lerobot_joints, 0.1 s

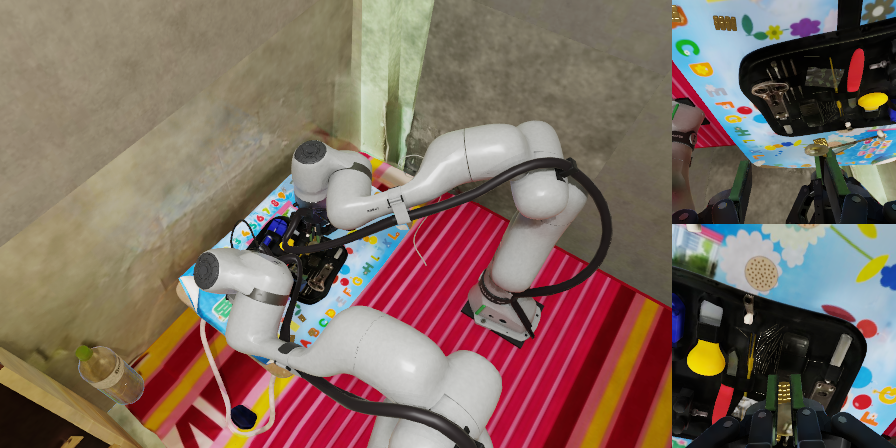R joints 8 -3 24 -115 1 113 98, 464 -24 82, 1 0 -100, -91 -42 -1, 13. L joints 16 -23 -20 -130 -44 102 -73, 421 116 141, -6 -57 -82, 100 -10 0, 59. Camera -11 515 1231, 33 -44 -84, -80 -60 0
{"right_j1.pos": 8.1, "right_j2.pos": -2.9, "right_j3.pos": 23.6, "right_j4.pos": -114.7, "right_j5.pos": 0.6, "right_j6.pos": 112.8, "right_j7.pos": 98.1, "right_grip.pos": 14, "left_j1.pos": 16.4, "left_j2.pos": -22.6, "left_j3.pos": -20.4, "left_j4.pos": -130.2, "left_j5.pos": -43.7, "left_j6.pos": 101.9, "left_j7.pos": -72.7, "left_grip.pos": 65}

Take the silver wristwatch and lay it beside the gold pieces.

{"right_j1.pos": 9.4, "right_j2.pos": -3.3, "right_j3.pos": 25.7, "right_j4.pos": -112.8, "right_j5.pos": 1.7, "right_j6.pos": 109.8, "right_j7.pos": 113.6, "right_grip.pos": 0, "left_j1.pos": 14.7, "left_j2.pos": -22.9, "left_j3.pos": -23.2, "left_j4.pos": -132.9, "left_j5.pos": -50.1, "left_j6.pos": 108.7, "left_j7.pos": -77.0, "left_grip.pos": 65}
